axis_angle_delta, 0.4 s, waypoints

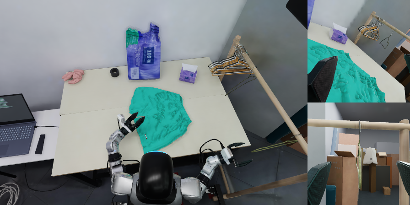R 191 -438 189, 21 -85 48, -97 -22 3, 82. L 368 113 176, 73 -67 18, -62 -52 60, 82. Camera -93 5 1058, 53 3 -85, 6 -100 0

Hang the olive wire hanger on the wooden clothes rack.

done
